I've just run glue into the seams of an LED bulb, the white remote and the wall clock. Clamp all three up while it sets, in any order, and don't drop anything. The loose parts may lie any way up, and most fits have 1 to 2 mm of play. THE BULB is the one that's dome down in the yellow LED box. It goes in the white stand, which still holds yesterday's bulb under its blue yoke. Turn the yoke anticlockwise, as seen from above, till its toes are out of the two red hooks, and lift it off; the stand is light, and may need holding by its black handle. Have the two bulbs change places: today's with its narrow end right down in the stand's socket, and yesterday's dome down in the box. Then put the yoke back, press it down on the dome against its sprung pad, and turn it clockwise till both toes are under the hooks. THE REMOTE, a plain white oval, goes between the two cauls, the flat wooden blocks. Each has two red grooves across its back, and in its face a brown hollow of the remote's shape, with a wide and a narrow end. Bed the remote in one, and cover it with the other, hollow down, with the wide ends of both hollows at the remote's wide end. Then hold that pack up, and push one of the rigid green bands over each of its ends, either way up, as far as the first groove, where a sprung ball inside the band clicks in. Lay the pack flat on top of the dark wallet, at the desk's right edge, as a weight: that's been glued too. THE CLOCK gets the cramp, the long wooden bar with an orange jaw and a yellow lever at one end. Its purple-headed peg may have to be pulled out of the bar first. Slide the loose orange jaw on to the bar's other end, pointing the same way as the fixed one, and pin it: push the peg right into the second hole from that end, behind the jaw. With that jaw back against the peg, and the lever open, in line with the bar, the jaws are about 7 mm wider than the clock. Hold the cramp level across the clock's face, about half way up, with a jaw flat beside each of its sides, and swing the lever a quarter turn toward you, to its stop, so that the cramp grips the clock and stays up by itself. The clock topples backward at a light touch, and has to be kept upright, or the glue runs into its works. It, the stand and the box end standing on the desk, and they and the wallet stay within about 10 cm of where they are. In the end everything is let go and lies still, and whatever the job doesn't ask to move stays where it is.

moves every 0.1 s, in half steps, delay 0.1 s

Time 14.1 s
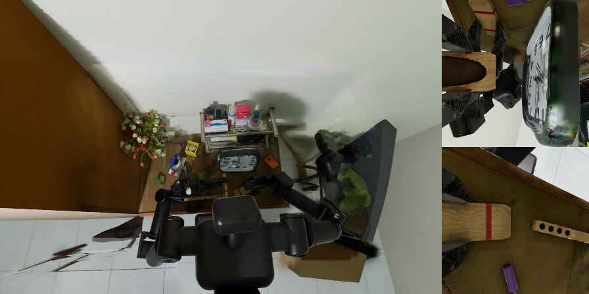C571 R536838289458590486467500595054e623755243 L504793296594530519524407527054e419774210

R500500500500500500460
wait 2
R500474500 L488510495493490514490
R500446502 L477520490486480525490
R487440507512492525490 L465532478487474541490
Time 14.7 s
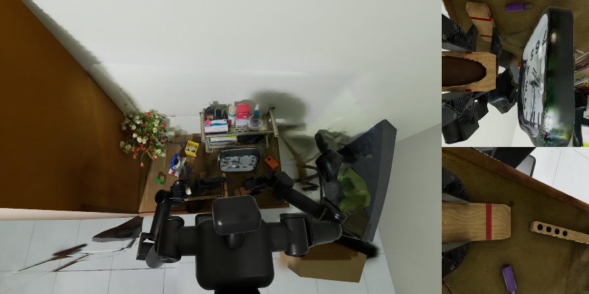C571 R536834289458590485467501595054e624753242 L501794296589539524531411533054e420773206

R475450512521484548490 L456542473490472555490
R485466511522486556490 L464530471515490551490
R483470513524490562490 L476524474535510544490
R485460509524498566490 L483524481542532525490
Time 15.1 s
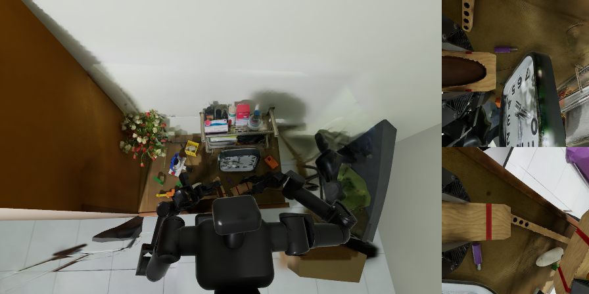C571 R529822292426566493463468587054e628749238 L493803292565566537560425528054e421769195

R481448511522502566490 L497516482542548503490
R481430511522506564490 L491522491533550492490
R479414515524512562490 L496516496525550482490
R485424511517510545490 L494512504521538483490
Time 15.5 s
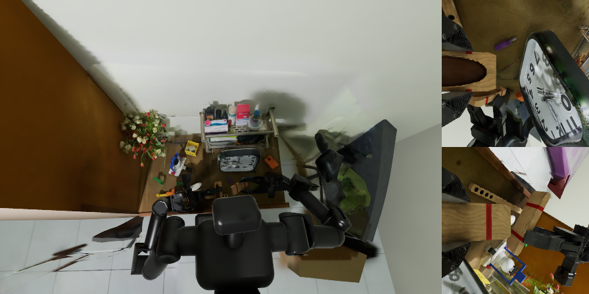C571 R524807294403525504488441580054e624755235 L495805287582551525556418485054e415768199

R489444507512508531490 L496506506515528487490
R496468506507504517490e483520489 L500502502506514494490e462486527
R500492500e491510491 L498504504e471486512
L496506496
